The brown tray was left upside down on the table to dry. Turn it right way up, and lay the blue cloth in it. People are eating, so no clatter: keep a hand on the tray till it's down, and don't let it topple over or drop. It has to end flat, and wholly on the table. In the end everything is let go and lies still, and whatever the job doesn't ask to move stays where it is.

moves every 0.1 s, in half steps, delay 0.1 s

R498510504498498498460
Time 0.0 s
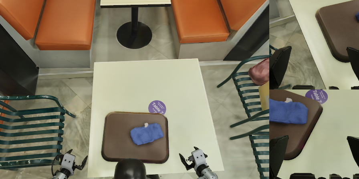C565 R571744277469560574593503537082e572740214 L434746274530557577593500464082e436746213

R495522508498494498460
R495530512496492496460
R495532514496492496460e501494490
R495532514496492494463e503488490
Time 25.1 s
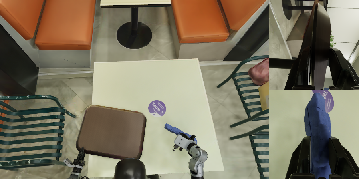C565 R566754299469569565553456573019e576739226 L426791286515506599501400506024e447759228

R529500490502506502490
R529500488500506502490
R531502484500506502490
R533502482498506502490
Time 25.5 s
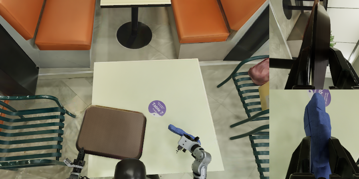C565 R571754298471569567555455570019e577738224 L426791286515506599501400506024e447759228

R535502482498506504490
R535502482498506504490
R535502482500506504490
R533502480500506502490e505484478
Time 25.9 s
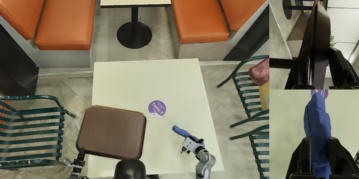C565 R577754295473568568558455568019e576738222 L426791286515506599501400506024e447759228

R527502482500506502490e505482480
R529500484500506502490
R529496486502506504490
R535498484500506502490
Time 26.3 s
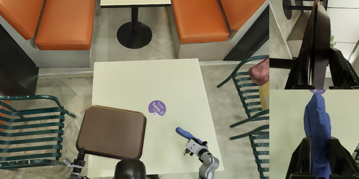C565 R581755293475568569560455566019e577736219 L426791286515506599501400506024e447759228

R535500482500506502490
R535502480498508502490
R535500480500508502490
R533500480500506504490
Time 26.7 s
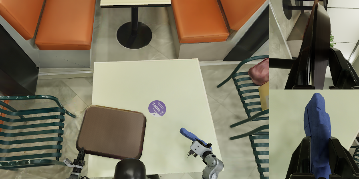C565 R587755291478568570562455564019e577736218 L426791286515506599501400506024e447759228

R529498484e505482488
R525500484500504502490e507480488
R523498486500506502490
R521498487500506502490
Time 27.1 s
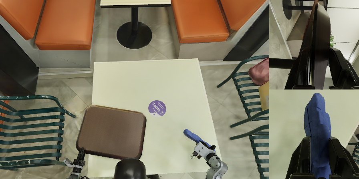C565 R592756289479568570564455562019e577734217 L426791286515506599501400506024e447759228

R523496488
R521494489500504502490
R519496487
R517496487
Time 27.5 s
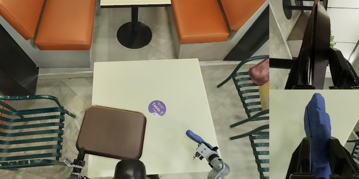C565 R595756288480568571566456561019e577733217 L426791286515506599501400506024e447759228

R517496489500504502490
R515496489
R513494491
R511494491
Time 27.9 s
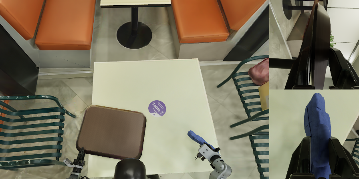C565 R597756287481568571567456560019e578733217 L426791286515506599501400506024e447759228

R511494491e505482490
R511494491502502500490e505482490
R512494493
R509498491
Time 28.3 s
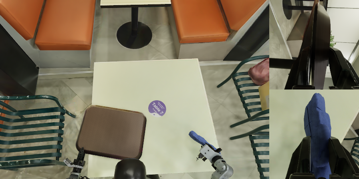C565 R598756286482568571567455559019e578732217 L426791286515506599501400506024e447759228

R509498491500504502490
R509496491
R511496491
R513494491
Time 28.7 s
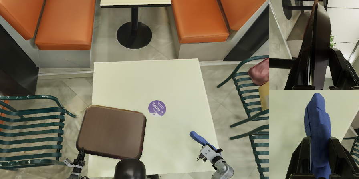C565 R599756286482568572568455559019e578732216 L426791286515506599501400506024e447759228

R511494491
R510494493
R506494494
R504492494
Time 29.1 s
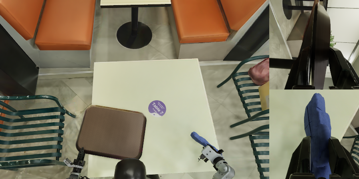C565 R601756285483568571568456558019e578731217 L426791286515506599501400506024e447759228

R502492496
R502492496
R502494496
R502496498
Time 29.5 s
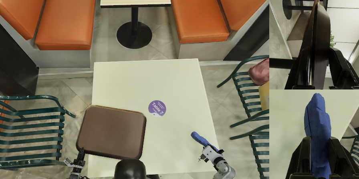C565 R601756285483567572568456558019e579731216 L426791286515506599501400506024e447759228

hold
hold
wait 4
L497476516506504504490
L492454535514508507490
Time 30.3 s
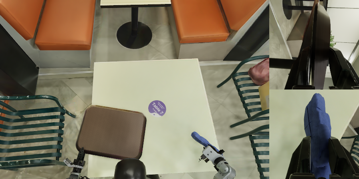C565 R601755285483567572568456558019e579731216 L426790286516506599501400506024e446759229

L490404561527520518490
L485364579538526528490
L493334583546532535490
L503322576549534539490
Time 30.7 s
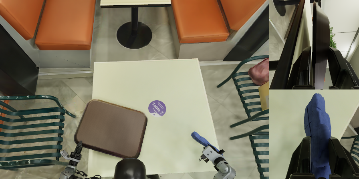C565 R601755285483567572568456558019e579731216 L424777296528499596512401495022e442756234

L520322559553534539490
L531324544555536539490
L546330527556536536490
L555332516556538536490
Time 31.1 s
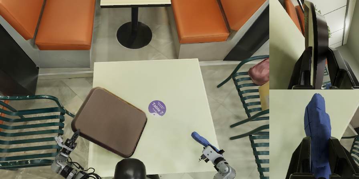C565 R601755285483567572568456558019e579731216 L427750307549485586530410467020e436750242

L570340503556542536490
L576344495554542537490
L587358482551544539490
L595366476549544539490
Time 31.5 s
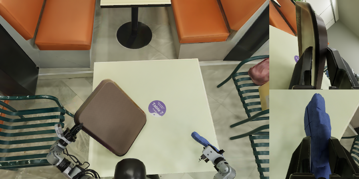C565 R601755285483567572568456558019e579731216 L440724309573478565538434435018e431742249

L606384463549546539490
L612398459546548537490e486448525
L619418448544550535490e492454525
L623430446542550535490
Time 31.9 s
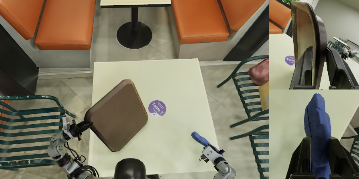C565 R601755285483567572568456558019e579731216 L458707304591486539531461413017e430735255

L628450442542552531490
L628464438540552533490
L624484434540552531490
L622498430538552532490
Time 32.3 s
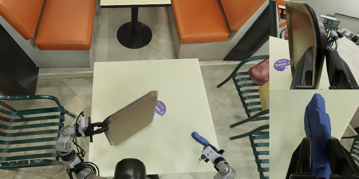C565 R601755285483567572568456558019e579731216 L477700296599498512512485402016e431729261

L610518429540548531490
L600530431544544533490
L578548437550540531490
L564558444554536531490
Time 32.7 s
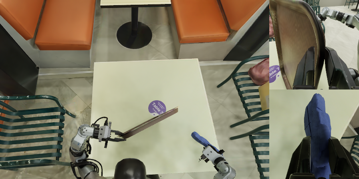C565 R601755285483567572568456558019e579731216 L496704284597518485483507402013e436727268

L545576447556534526490
L535586450558534524490
L519596461562536522490
L510600467565536520490e482526469
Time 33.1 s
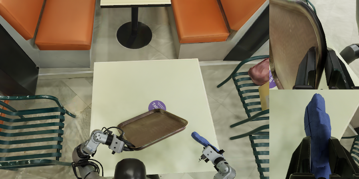C565 R601755285483567572568456558019e579731216 L504720274588541474461528412011e437731267

L499610478569536518490e475528458
L491618487571534517490
L490630495573532517490
L486640501575530519490
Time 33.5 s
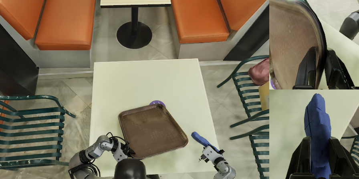C565 R601755285483567572568456558019e579731216 L503742270576560475442547434011e434737258

L486646507573526517490
L489644513569522516490
L493626512559516510490
L497608512549514507490
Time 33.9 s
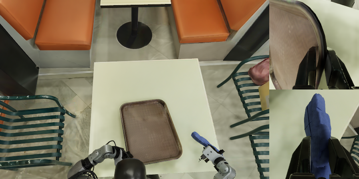C565 R601755285483567572568456558019e579731216 L500770269566574491429559461010e432744247

L499582512536512504490
L499568512530510502490
L501552510524506500490
L501544510520504501490
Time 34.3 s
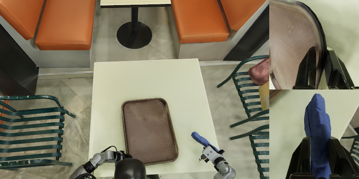C565 R601755285483567572568456558019e579731216 L499786270564577503425562476010e433748242

L501532510516504501490
L497526512516504501490
L495516508510502503490
L496508506506502504490
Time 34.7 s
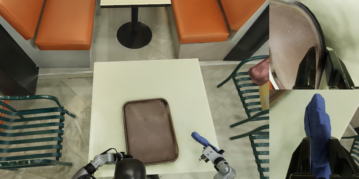C565 R601755285483567572568456558019e579731216 L500791271566575508427566482011e434749240

L496502506504502506490
L496502504
L496500504
L496500506
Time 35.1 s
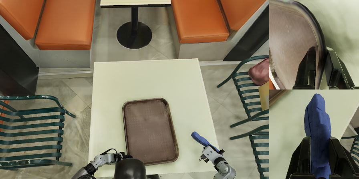C565 R601755285483567572568456558019e579731216 L500792271565575509427566483011e434749240

L498498504
L498498504
hold
hold
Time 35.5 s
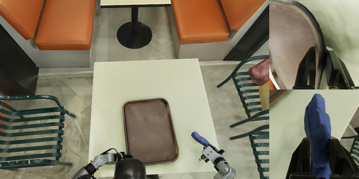C565 R601755285483567572568456558019e579731216 L500792271565576509426565483011e434749240

hold
hold
R490500507 L500498502500500500514
R481500513500498500490 L502498502500500500513
R471500520500494500490 L506494502498500496511
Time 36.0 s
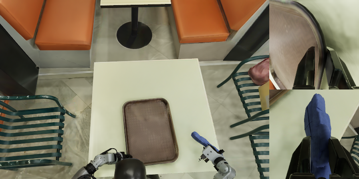C565 R600755286482567572568455558019e579731216 L500791272564576509425564486022e434749240

R469504520500494502490 L504500500
R469504520500494502490 L504498500
R469502522500494500490 L504498500
R471502522500494500490 L506498500
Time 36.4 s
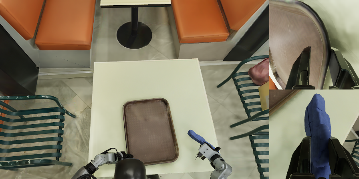C565 R595755289479567571566456561019e579731217 L500791272563577509424564486023e434749241

R471500522500494500490 L504498500
R471500522500494500490 L502498498
R469500522500492500490 L500498498
R469502524502492500490 L498498498
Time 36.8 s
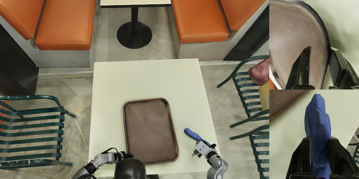C565 R591755292477567570564457563019e579731218 L500791272563577509424564486023e434749241

R469502522502494498490 L496498496
R469502522500494498490 L496498496
R471500522500494498490 L496498496
R471500522500494500490 L496498494498498498506
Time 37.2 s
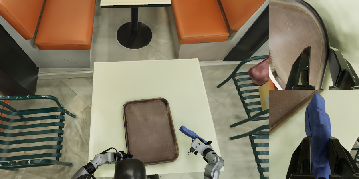C565 R586755295474567570562456565019e579732220 L499791272563577509424564485023e434749240

R471502522500494500490 L496498494498498498506
R471502522500494498490 L494500494
R471500522500494498490 L492502495
R471500522500494498490 L490502495
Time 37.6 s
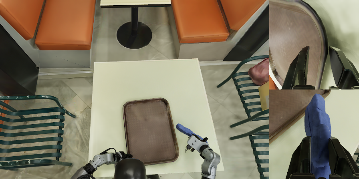C565 R581755299471567568560457568019e580732223 L498791272563577510425564485028e433748240

R471500522500494500490 L490502495
R471502522500494500490 L490502495
R471502522500494498490 L488496493496500498516
R471500522502492498490 L486490493496500498516
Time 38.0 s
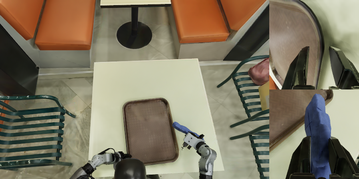C565 R576756302468567567557457570019e580732226 L497790272564576510426565485035e432747239

R471500522502492498490 L484486493496500500510
R471500522502494498490 L484486493
R471500524500494498490 L488482493
R469500522500494498490 L491478493
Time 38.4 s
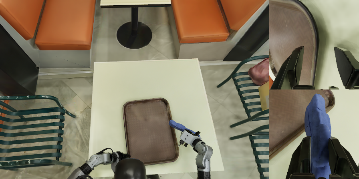C565 R572756305466567566554457572019e580732229 L493789272562578510424563485044e430745239

R471500522500494498490 L491480493
R473502522500494498490 L490480497498498494515
R471500524502494498490 L486480501498496494515
R473500522502494498490 L484478503495494492509
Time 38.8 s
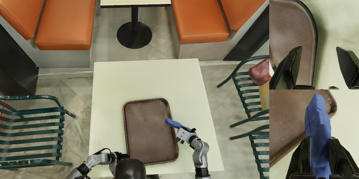C565 R566755309463567564551457575019e580732234 L490786271562577510424563484058e428741238

R473500522502494498490 L486478503495494492500
R471500524502494498490 L486480503495496492500
R471500524502494498490 L486480505497496492500
R475500522 L484480505497496492500
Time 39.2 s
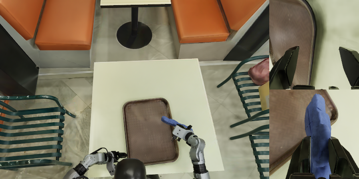C565 R561756313461567563548456576019e580732238 L487783272564576510426565483059e426738237

R473500522500494500490 L481482509495492492500
R473500524 L479482511495490490500
R471500524500494500490 L477484516495488490500
R471502522500494498490 L475484516495488490500
